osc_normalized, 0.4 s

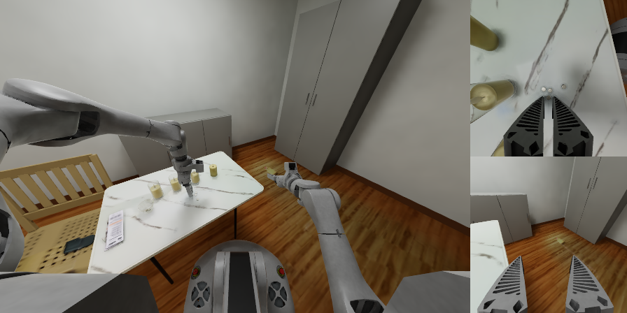R 487 -243 72, 86 -2 -51, -1 -100 2, 119. L 394 271 21, 0 0 -100, -97 -26 0, 20. Base. Camera -117 24 601, 84 0 -55, 0 -100 0

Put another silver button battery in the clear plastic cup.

[0.000, 0.000, 0.000, 0.000, 0.000, 0.000, -0.98, -0.002, -0.001, -0.035, -0.001, 0.004, -0.005, 0.67, 0.000, 0.000, 0.000]
